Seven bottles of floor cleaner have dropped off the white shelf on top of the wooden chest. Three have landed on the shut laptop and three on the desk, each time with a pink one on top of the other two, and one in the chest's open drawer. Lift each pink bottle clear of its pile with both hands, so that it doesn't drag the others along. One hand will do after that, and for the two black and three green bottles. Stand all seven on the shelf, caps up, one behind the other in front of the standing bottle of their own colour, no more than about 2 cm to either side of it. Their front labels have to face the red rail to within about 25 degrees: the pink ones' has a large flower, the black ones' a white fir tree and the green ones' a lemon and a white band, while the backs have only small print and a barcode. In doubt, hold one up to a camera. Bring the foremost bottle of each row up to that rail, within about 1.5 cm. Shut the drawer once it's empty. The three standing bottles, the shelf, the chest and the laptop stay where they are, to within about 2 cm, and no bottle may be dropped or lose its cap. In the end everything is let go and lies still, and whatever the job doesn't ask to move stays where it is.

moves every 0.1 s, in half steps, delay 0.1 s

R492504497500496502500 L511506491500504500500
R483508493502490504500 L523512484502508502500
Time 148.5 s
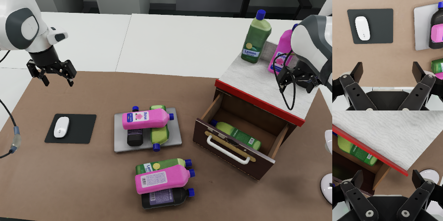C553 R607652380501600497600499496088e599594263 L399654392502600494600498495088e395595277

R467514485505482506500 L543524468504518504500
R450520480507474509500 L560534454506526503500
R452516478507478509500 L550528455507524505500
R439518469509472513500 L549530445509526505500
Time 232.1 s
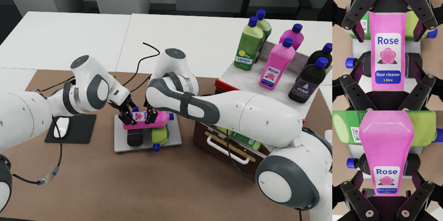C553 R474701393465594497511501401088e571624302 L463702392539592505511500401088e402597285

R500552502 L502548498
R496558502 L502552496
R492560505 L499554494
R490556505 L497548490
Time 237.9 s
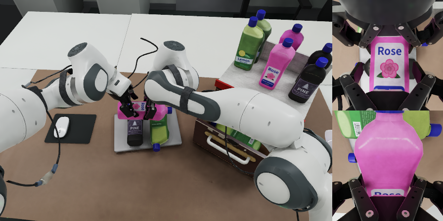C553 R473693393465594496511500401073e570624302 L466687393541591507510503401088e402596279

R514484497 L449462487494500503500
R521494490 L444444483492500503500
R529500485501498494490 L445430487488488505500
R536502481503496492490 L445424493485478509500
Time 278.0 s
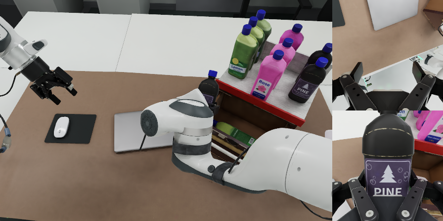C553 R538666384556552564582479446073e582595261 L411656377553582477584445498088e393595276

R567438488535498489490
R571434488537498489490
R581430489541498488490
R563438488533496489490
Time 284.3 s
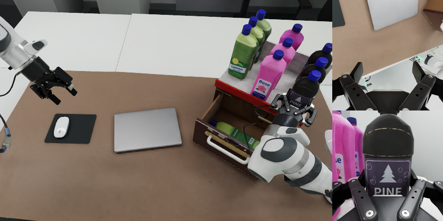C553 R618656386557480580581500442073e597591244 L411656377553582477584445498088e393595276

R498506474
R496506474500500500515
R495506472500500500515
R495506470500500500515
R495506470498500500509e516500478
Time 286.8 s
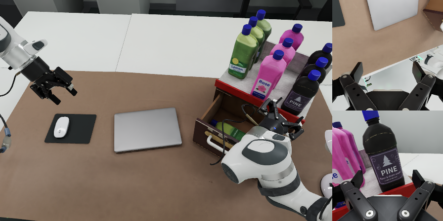C553 R604656371574507566562531428088e600591234 L411656377553582477584445498088e393595276

R458560502482524550500
R456564504482524550500
R454564504480526550500
R454564504480526550500
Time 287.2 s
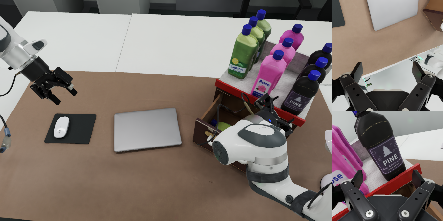C553 R599659371577527557544543421088e599591237 L411656377553582477584445498088e393595276

R452562504480524550500
R450562505480524550500
R448562503480524550500
R446562501480524550500
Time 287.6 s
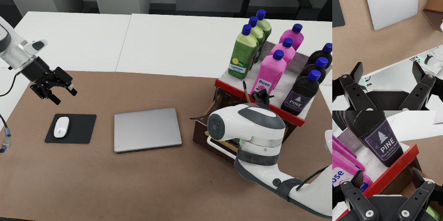C553 R594663373574548547521549416088e598591242 L411656377553582477584445498088e393595276

R442560501480524550500
R442560499480522550500
R440560499480522550500
R440560499478522550500
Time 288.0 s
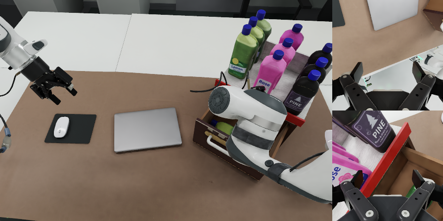C553 R588666374565567536498549413088e597591246 L411656377553582477584445498088e393595276

R440560497478522550500
R438558498480522550500
R438558498480522550500
R439558495480522550500
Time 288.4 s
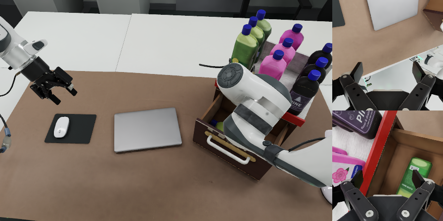C553 R582670375550583525475542413088e596591250 L411656377553582477584445498088e393595276

R441560495480522550500
R445560497480522550500
R449564497480522548500
R453564496480522548500
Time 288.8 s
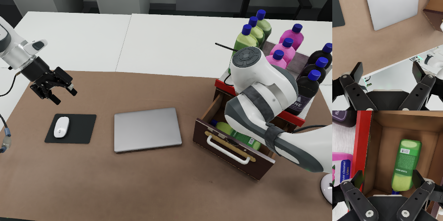C553 R576674375531594516455529416088e596592253 L411656377553582477584445498088e393595276

R462578497482520544500
R470592499484516540500
R476610496486510527500
R479624492489504517500
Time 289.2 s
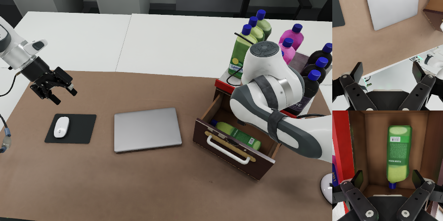C553 R574681377515598510442517420088e595592257 L411656377553582477584445498088e393595276

R478608484489500511500
R478602478491498509500
R480594476491498509500
R500500500500500500500
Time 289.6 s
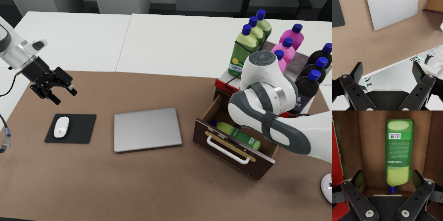C553 R574689379514598510441517421088e594593260 L411656377553582477584445498088e393595276

R500500500
R502490498
R497498492
R494508482
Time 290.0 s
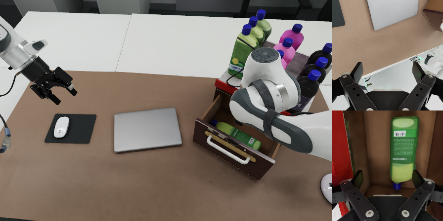C553 R575686382514598513441519422088e594593260 L411656377553582477584445498088e393595276

R494516476492498499500
R494520474492498499500
R494520474492498499500
R493516472492498499500
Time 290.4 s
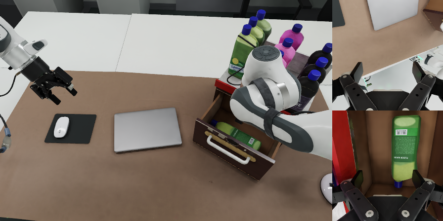C553 R575685382514598513441519422088e594593260 L411656377553582477584445498088e393595276

R491510471490498501500
R487506467490498503500
R483504465490498505500
R483502467490498505500
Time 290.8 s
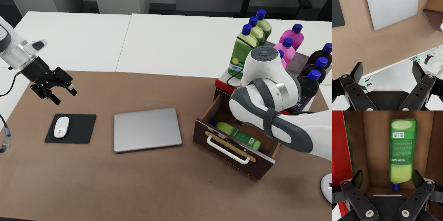C553 R575686380515598510441517421088e594593260 L411656377553582477584445498088e393595276

R479504468491498507500
R477506466491498507500
R475508466489496509500
R473510466491498509500
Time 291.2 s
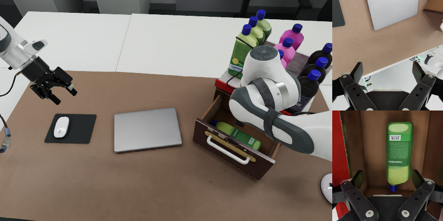C553 R574685378515598508441516421088e594593259 L411656377553582477584445498088e393595276

R473512466489498511500
R471512466489498511500
R473512470491496511500
R476510474493496511500
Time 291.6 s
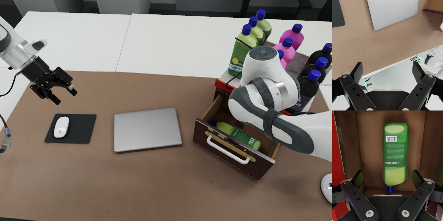C553 R573686376514599506441513420088e594593259 L411656377553582477584445498088e393595276

R478508476493498511500
R478508476493498509500
R480508476495498509500
R478508478495498509500
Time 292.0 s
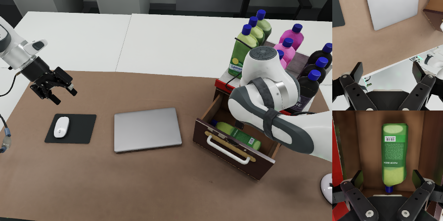C553 R573686376514599505441512420088e594593259 L411656377553582477584445498088e393595276

R482508482495498509500
R491506485496498504500
R499504492
R502502496
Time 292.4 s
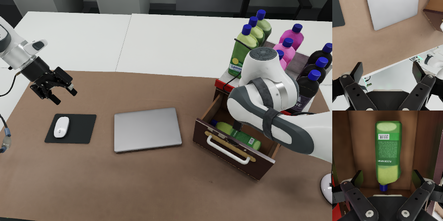C553 R570687373511599503442509419088e595592258 L411656377553582477584445498088e393595276

hold
hold
hold
hold
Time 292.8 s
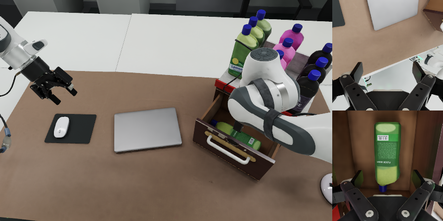C553 R571687373510599503442509419088e595592258 L411656377553582477584445498088e393595276

R501506508502500502500
R503510514
R506520520504502502500
R506530526506502501500
R502546526506500501500
R500558524
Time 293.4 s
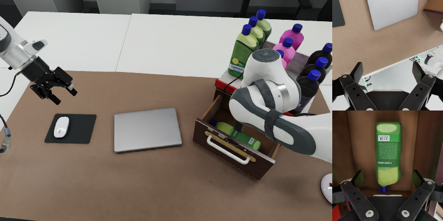C553 R572689374509599504441509419088e595593258 L411656377553582477584445498088e393595276

R500572522
R498580520
R498584520
R500580520
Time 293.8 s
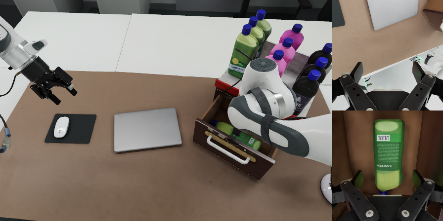C553 R572698374509599505442509419088e594593261 L411656377553582477584445498088e393595276

R500562520
R500552518
R500544518
R500540518
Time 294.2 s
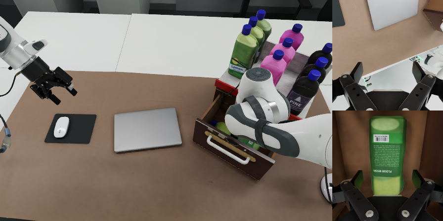C553 R572706374510599504442509419088e593594264 L411656377553582477584445498088e393595276

R500538518
R500530518
R500528518
R500528518
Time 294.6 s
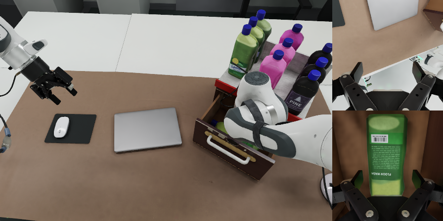C553 R572709374510599504442509419088e592594265 L411656377553582477584445498088e393595276

R500530518
R500534518
R500532518
R500526518
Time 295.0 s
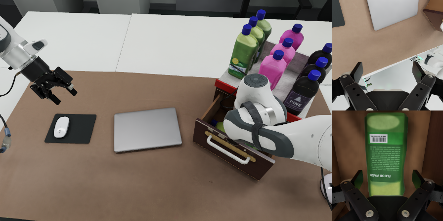C553 R572712374509599505442509419088e592595266 L411656377553582477584445498088e393595276

R500520518
R500514518
R500512518
R501512516
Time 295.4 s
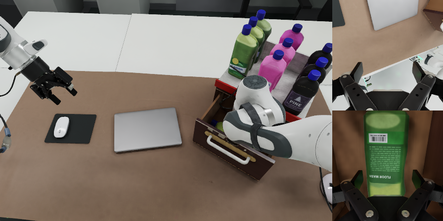C553 R571713375509599505442510419088e591595267 L411656377553582477584445498088e393595276

R501510512
R499504508
R497500506
R496496504
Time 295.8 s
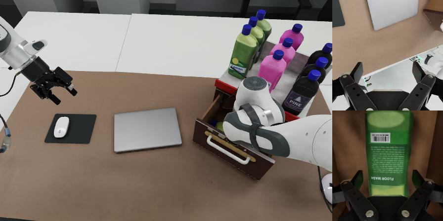C553 R572715375509599506442510419088e591595268 L411656377553582477584445498088e393595276

R496494504
R498496502
hold
hold
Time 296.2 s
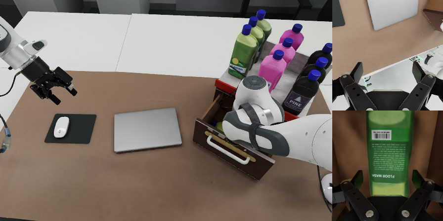C553 R571714376509599506442510419088e591596269 L411656377553582477584445498088e393595276

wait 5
R497508492
R493518489
R495524492
R500528496
R504526504
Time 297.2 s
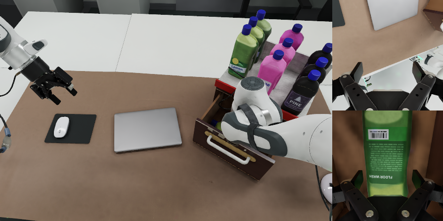C553 R571717375510599504441509419088e590596270 L411656377553582477584445498088e393595276

R505524512
R505520516
R506518520
R503516512506500501500
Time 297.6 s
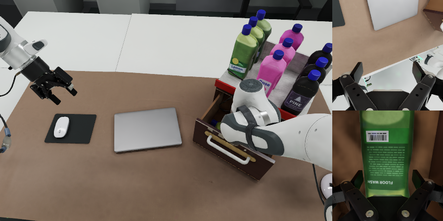C553 R572720376510599504441509420088e589597272 L411656377553582477584445498088e393595276

R501516506506498501500
R498518502506498501500
R498522500506498501500
R498528500508498499500
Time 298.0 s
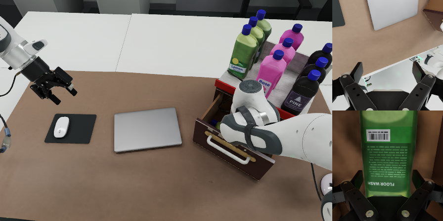C553 R572721376510599504441509420088e589597273 L411656377553582477584445498088e393595276

R498532498508498499500
R500530496506498499500
R502524496506498499500
R504510498506498499500
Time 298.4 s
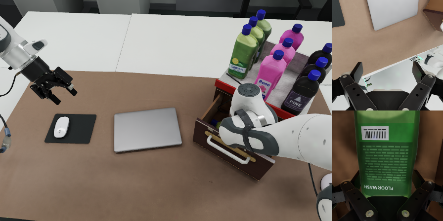C553 R571725377510599505441510420088e588598274 L411656377553582477584445498088e393595276

R504498498506498499500
R504492498506498499475
R504490496506498499474
R504490496506498499475
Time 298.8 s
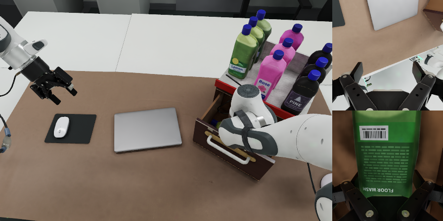C553 R571726377510599505441510420084e588598275 L411656377553582477584445498088e393595275

R504492496506498499478
R504484496506498499478
R504476496506498499478
R505462493
R505446491
R507422489
R509402485
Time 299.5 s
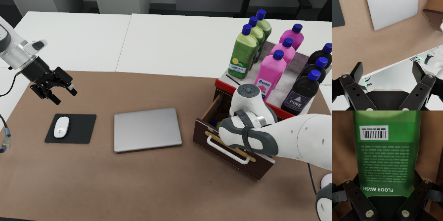C553 R571724377510599505440510420084e589598273 L411656377553582477584445498088e393595275

R511386485 L514498503504502496500
R513380487 L528496503505504491500
R513378489504496498490 L555490509509506483500
R513382493504496496490 L579486513512508475500
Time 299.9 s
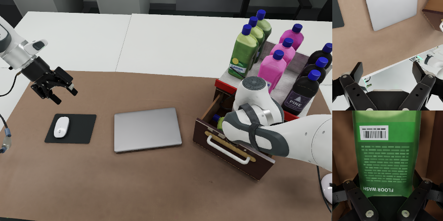C553 R571712375509599505439510421084e591595267 L413655377555581478582443496088e394595275

R512384495504496496490 L590486514513508471500
R510386499504494496490 L590488514515508470500
R510382501506494495490 L583488513515508470500
R510378501506494495490 L579488513514508473500
